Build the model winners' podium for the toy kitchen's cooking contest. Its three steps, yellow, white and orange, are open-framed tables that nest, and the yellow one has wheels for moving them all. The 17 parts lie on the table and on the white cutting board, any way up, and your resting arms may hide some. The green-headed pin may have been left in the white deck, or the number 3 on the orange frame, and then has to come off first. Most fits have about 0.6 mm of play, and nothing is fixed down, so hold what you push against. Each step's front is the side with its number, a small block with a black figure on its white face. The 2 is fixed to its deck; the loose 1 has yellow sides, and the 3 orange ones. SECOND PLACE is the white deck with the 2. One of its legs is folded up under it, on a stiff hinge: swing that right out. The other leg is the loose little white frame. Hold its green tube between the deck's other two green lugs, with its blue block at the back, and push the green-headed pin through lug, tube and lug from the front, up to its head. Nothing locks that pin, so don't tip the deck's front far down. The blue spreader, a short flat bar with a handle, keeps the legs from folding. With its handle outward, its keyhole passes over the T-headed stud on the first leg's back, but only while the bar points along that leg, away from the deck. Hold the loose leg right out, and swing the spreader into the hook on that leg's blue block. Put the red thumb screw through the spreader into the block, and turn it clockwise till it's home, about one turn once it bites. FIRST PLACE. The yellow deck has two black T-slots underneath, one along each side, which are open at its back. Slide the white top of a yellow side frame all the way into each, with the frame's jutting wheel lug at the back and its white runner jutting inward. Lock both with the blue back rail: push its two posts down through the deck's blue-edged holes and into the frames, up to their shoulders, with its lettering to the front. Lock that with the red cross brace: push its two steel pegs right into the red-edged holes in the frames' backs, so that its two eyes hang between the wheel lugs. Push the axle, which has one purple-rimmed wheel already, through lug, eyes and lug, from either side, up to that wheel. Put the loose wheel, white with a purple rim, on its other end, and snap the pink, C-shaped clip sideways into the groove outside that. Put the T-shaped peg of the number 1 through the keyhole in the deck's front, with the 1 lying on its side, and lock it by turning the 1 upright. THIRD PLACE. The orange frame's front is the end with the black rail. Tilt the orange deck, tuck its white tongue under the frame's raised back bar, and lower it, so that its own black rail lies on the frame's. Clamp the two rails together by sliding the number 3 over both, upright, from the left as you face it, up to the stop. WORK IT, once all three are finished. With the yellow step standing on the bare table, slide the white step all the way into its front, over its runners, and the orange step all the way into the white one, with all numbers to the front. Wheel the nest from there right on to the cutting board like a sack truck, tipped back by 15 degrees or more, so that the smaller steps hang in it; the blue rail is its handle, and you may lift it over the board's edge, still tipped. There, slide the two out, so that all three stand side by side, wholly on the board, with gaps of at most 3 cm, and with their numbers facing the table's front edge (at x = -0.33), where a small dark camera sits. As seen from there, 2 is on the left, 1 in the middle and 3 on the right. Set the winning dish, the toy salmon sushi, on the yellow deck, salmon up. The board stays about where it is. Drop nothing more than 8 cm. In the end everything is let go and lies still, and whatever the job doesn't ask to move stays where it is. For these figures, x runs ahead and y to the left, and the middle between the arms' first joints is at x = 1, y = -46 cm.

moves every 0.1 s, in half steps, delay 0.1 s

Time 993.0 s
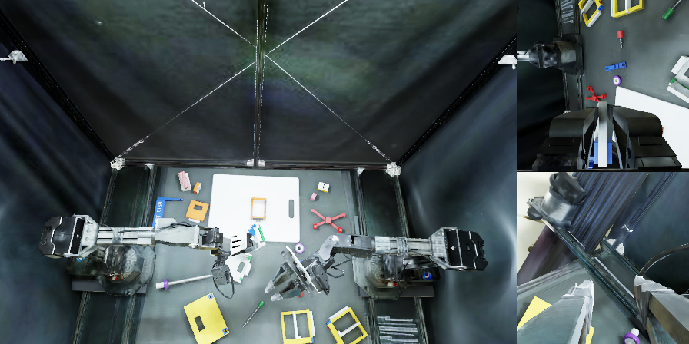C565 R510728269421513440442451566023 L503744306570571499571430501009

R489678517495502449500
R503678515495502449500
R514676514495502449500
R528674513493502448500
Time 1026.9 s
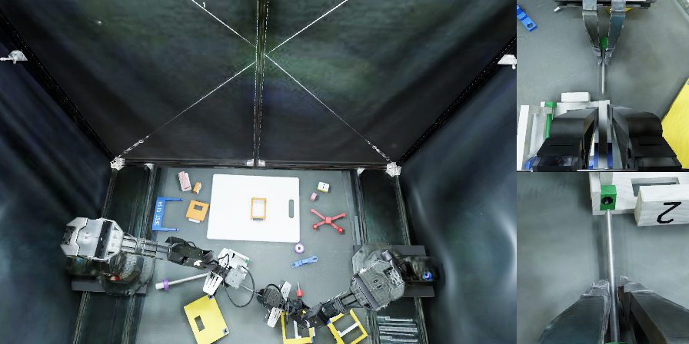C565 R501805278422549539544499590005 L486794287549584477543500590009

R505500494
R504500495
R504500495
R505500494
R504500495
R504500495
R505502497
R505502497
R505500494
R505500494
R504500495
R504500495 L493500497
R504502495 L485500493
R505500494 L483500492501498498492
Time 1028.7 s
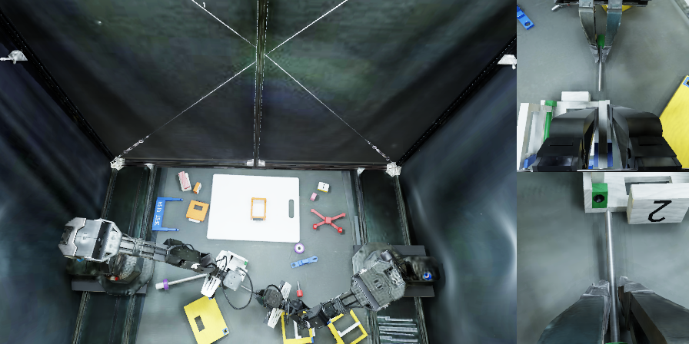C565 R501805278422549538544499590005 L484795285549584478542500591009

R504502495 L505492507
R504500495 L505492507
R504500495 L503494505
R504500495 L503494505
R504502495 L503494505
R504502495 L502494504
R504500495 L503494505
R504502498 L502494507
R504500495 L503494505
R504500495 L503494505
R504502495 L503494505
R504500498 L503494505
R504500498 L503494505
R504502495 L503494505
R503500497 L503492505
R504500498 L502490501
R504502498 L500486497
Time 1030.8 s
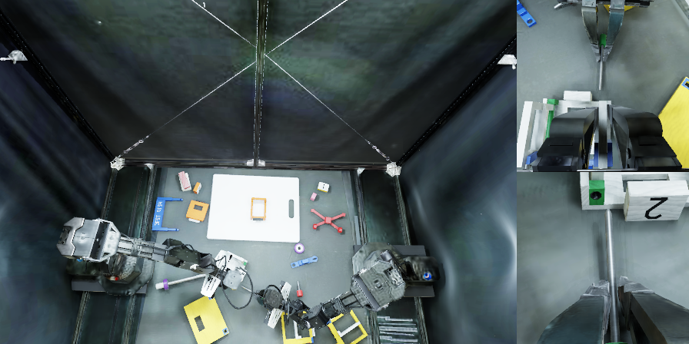C565 R501805277422549538543500590005 L484794285549585479540500592009

R504500498 L502492501
R504502498 L503496505501498498492
R504502498 L503496505
R504500498 L503496505
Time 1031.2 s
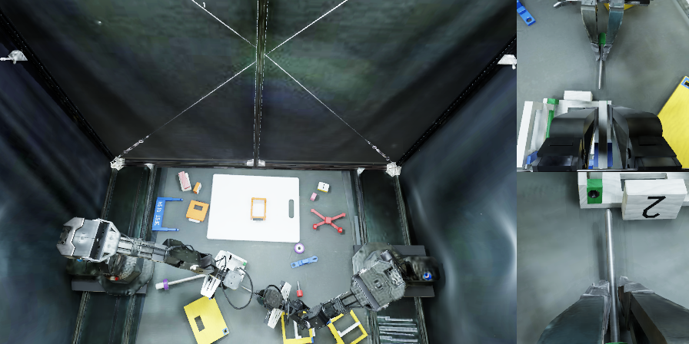C565 R501805277422549538543500590005 L483794286548585479539500592009

R504502495
R504500495 L503496503
R504502498 L503496503
R504502498 L503496503
R504502495
R504502498 L502496501
R504502498
R505502497 L502496501
R504500495 L502496501
R503500497 L502496501
R504502498 L503496503
R504502498
R505502497 L492500501500502500492
R504502498 L483502499
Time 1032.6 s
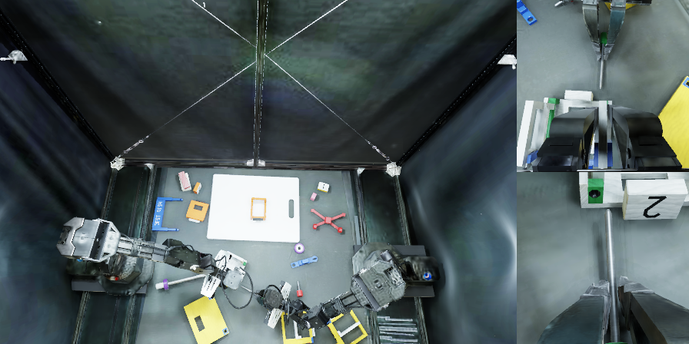C565 R501805277422549538543500590005 L483794286548585479539500592009

R504500495 L478502495500506500492
R504502498 L476506491500506503492
L483506492
L485508493
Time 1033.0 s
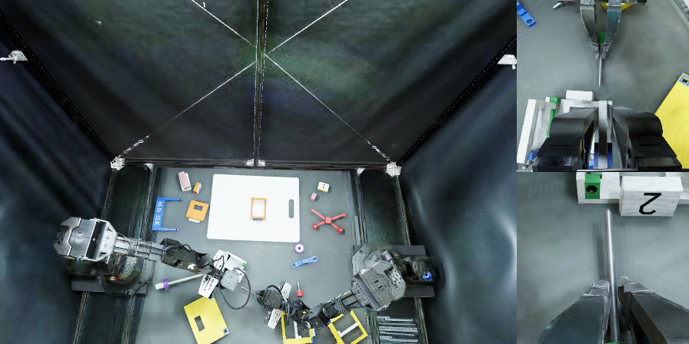C565 R501805277422549538543500590005 L482793285549585479541500591009

L494504498
R504502501 L502502501500500500492
hold
hold
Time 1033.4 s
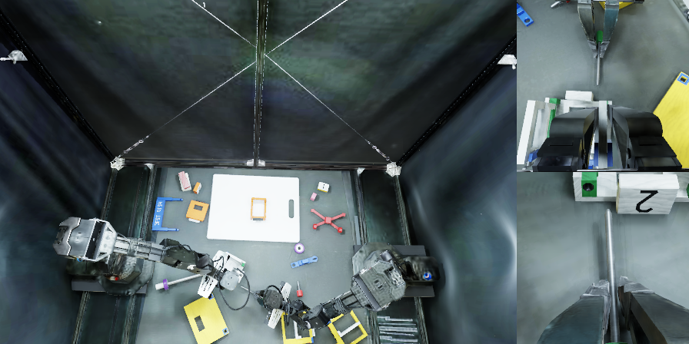C565 R501805277422549538543500590005 L482793285548585478541500591009

L499504502
hold
hold
L499504502
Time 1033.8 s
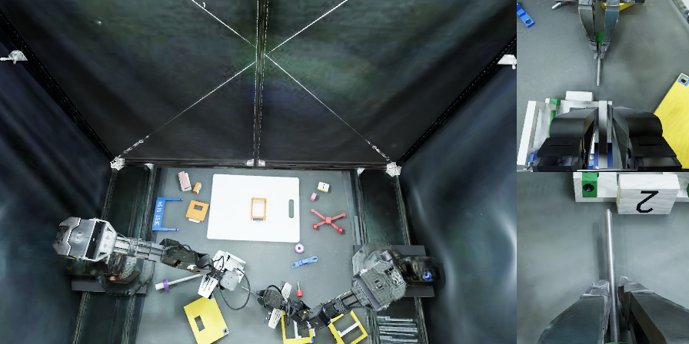C565 R501805277422550538543500590005 L482793285549585478541500591009

L497504500
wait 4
L499504502
hold
hold
hold
L499504502
hold
hold
R494500498
R490502497 L497504500
R484502497502502501497
R477502500
R477504500500504500497
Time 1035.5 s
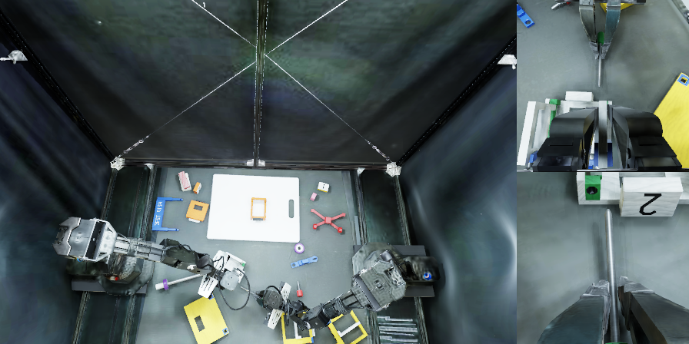C565 R500805276422549538543500590005 L482793285549585478541499591009

R477504497
R480506499
R483506502
R485506506
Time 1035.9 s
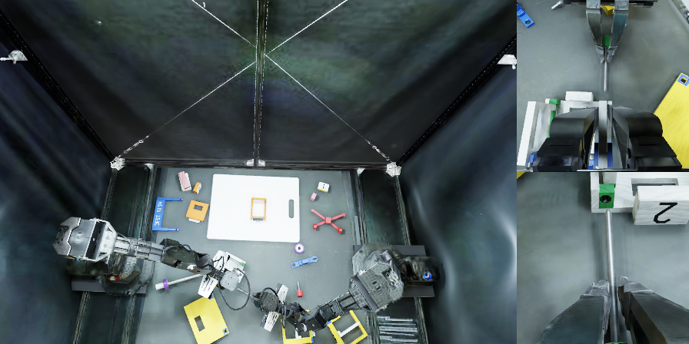C565 R498805275422549538543500590005 L482793285549585478541500591009

R485504506
R487506513
R487506510
R488506508
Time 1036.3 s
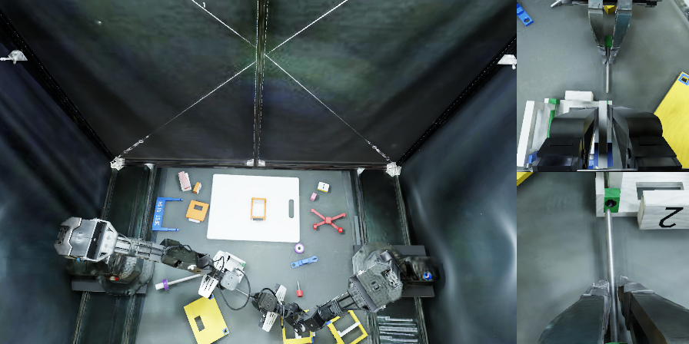C565 R497804275422549538543500590005 L482794285548585478541500591009

R492508509
R495504503
R496504505
R497504503
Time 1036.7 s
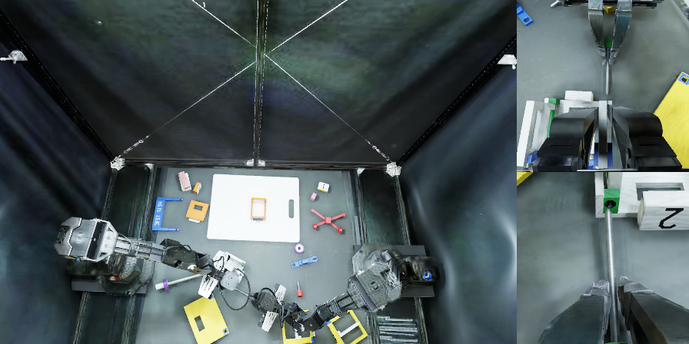C565 R496805275422550538543500590005 L482794285548585478541500591009

R497504503
R495504503
R495504503
R496504505 L503496500
R496504505
R496504505
R495504503
R495504503
R495502503 L503496500
R496502502
R495502503
R495502503
R495504503
R496506502
R497508497
R493506502502504501497
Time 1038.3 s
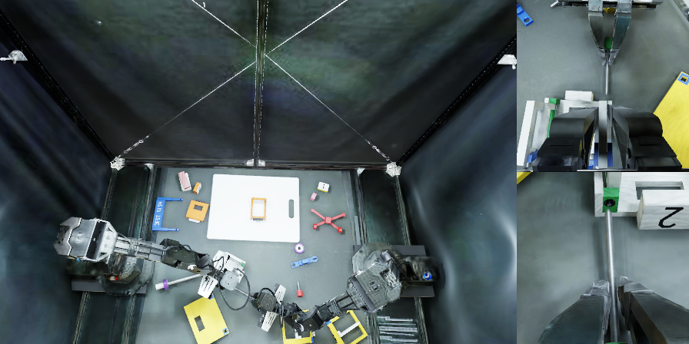C565 R496805275422550538544500590005 L482794285548585478541500591009

R492504509
R491504508
R492504507
R492502507
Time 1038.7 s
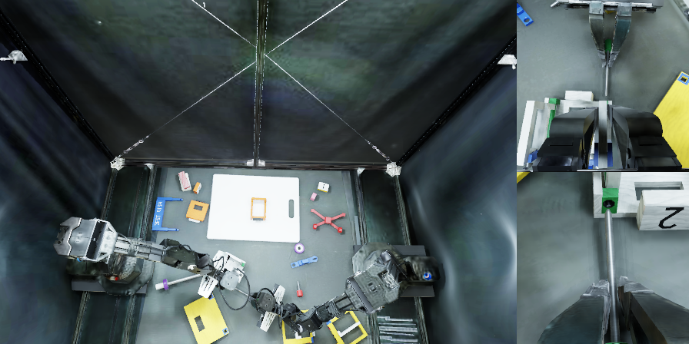C565 R495806275422549539545499589005 L482794285548585478541500591009

R492500507
R499502504
R504504501501498498497
R503504500
R503504500
R503504503
R504504501
R503504503
R505504504
R503502503
R503504503
R503504503
R503504503
R503502503
R505504504
R503504503
R510504503
R518508507501500496497
R516506505
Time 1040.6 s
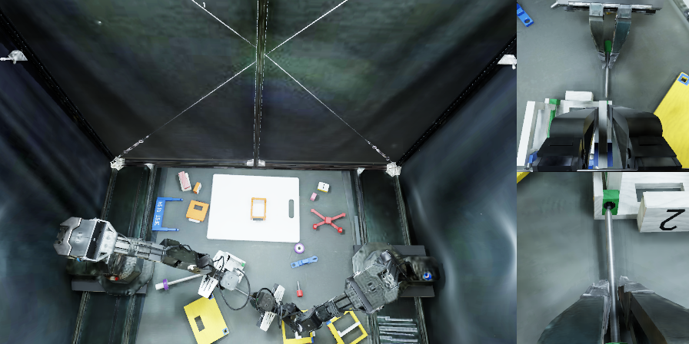C565 R496806276422549539545499589005 L482793285548585478541500591009

R512500502
R500498500500500500497
R489494501
R489494501
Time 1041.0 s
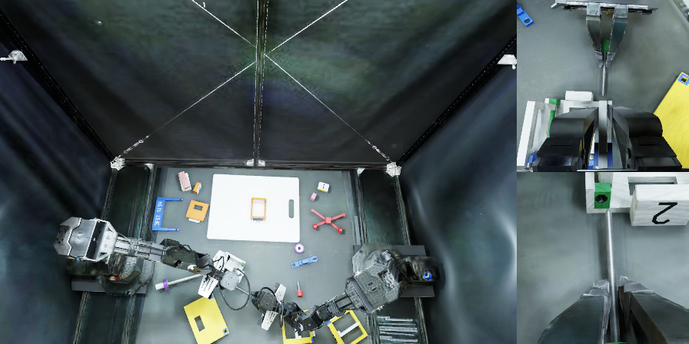C565 R497806276423550540545498589005 L482793285548585478541500591009

R487496503
R492498504
R493496505
R497500503
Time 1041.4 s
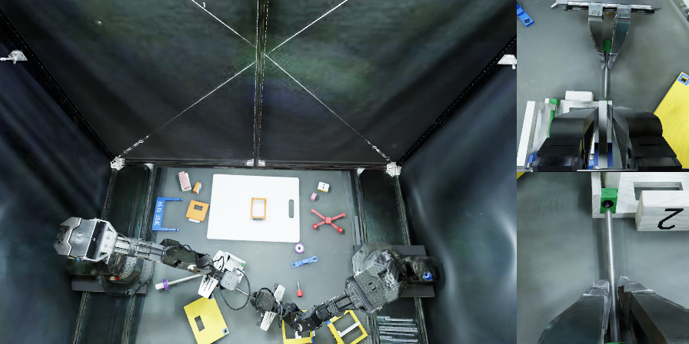C565 R496806276423550540545498589005 L482793285548585478541500591009

R501502498
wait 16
R495494503497500503497
R488488506 L502502501
R484492510
R483496512
R487498516
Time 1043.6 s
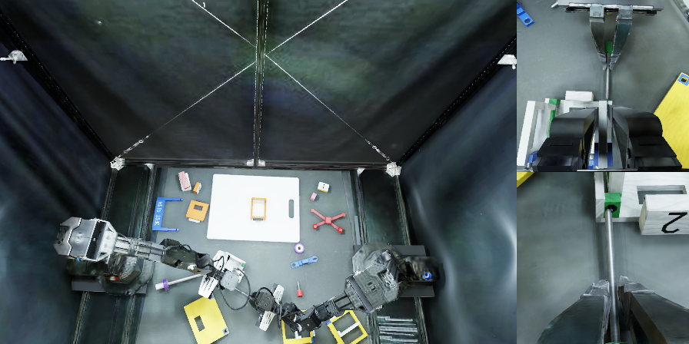C565 R494805276422549539545500590005 L482793285549585478541500591009

R487500513
R495506519503500497497
R504512527
R494504523
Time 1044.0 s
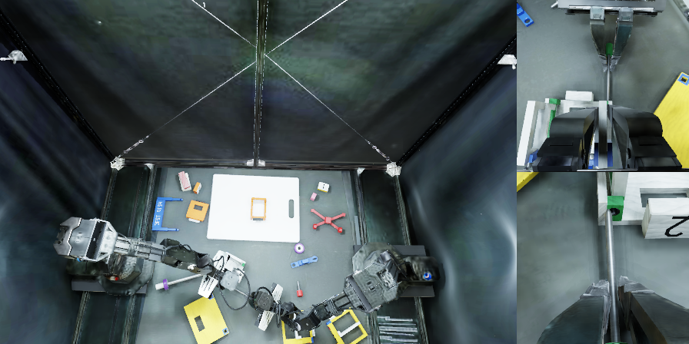C565 R494806276422549538544500590005 L482793285548585478541500591009

R482498522502502501497
R481498523
R480496525
R481494526 L493508499500500503492
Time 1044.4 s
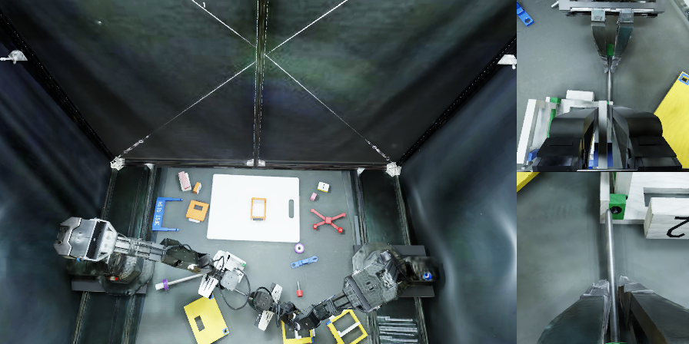C565 R493806276422550538543500590005 L482793285548585478541500591009

R484494526 L487514500
R484494526 L487514500
R484494526 L487516500
R484494526 L488516498
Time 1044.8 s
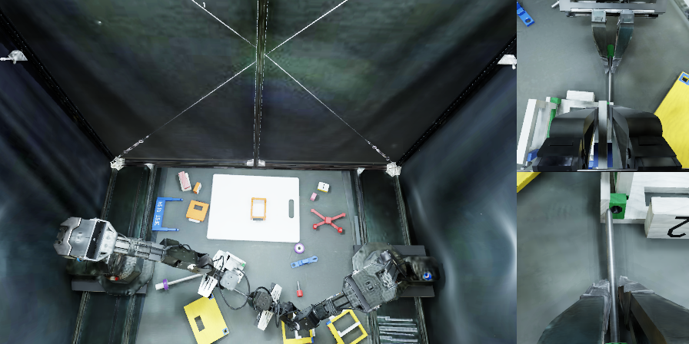C565 R493806276422550537543500590004 L482794285549584478541499591009

R485494524 L488516498
R483494527 L488518498
R483494527 L488518498
R479494529 L487518500501500506492
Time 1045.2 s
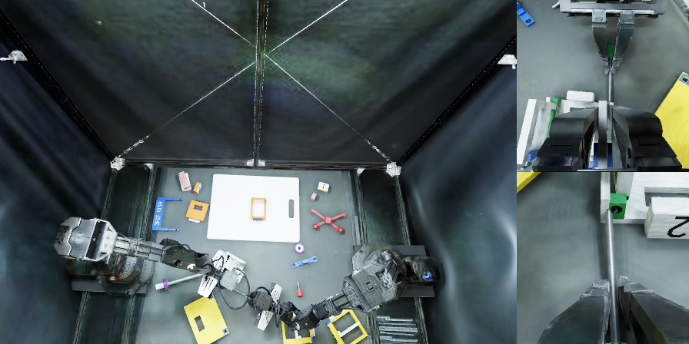C565 R493806276422550537543500590004 L482794285549584478541499591009

R473494530 L488516498501500506493
R468492533 L496506499500500503493
R467492535 L503494497500500500493
R468492536 L504494498
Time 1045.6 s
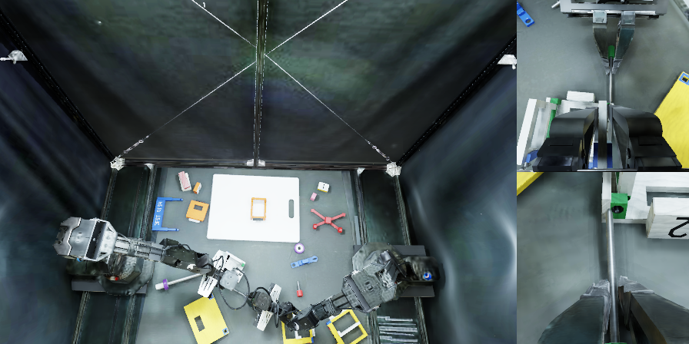C565 R492806275422550537543500590004 L482794285549584478541499591009

R471492536 L504492498
R475492537 L504494498
R478492536 L504494498
R480492530 L506496499
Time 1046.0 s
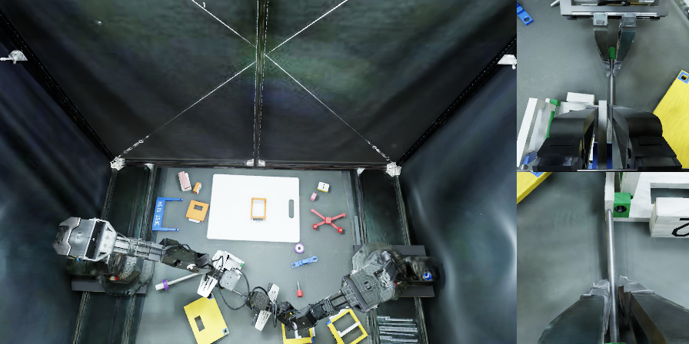C565 R491806275422550537543501590004 L481794285548585478542500591009

R483492527 L503502497499500502492
R483492527 L504502498
R483492527 L504500498
R483490527 L504500498
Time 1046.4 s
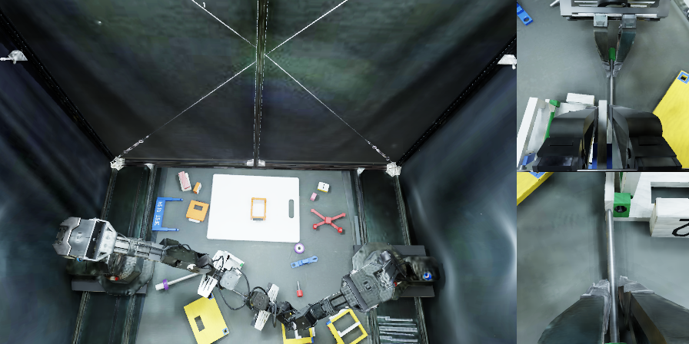C565 R490806275422550537543500590004 L481794285548585478542500591009

R484492526
R484490526
R486492527
R486492527 L503502500
R486492527 L503500500
R484490526
R486492527
R486492527
R486492527 L504500501
R486492527
R495496532
R505500535504504498497 L504500498
R512500523
R520502511501502498497 L504500501
R523504503
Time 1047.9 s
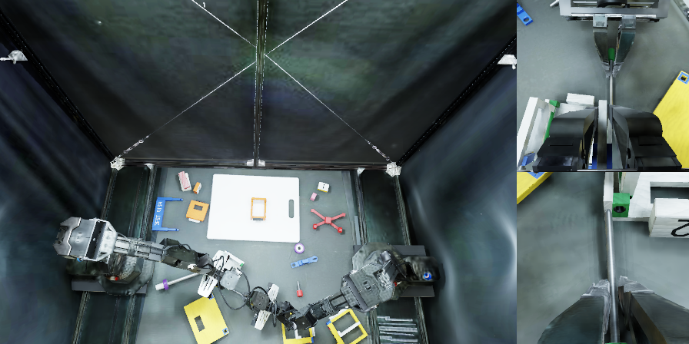C565 R490806276422550537543500590004 L481794285548585478542500591009

R526504493
R526504490
R524504486500498497497
R518506491
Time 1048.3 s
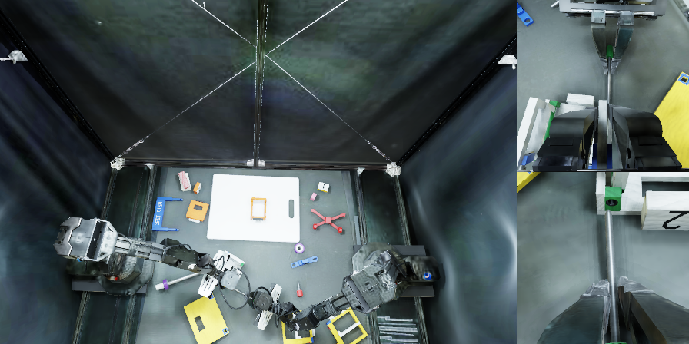C565 R493806276422549538544500590005 L482794285548585478541500591009

R514504496
R507502495
R500498490498496499497
R500498490
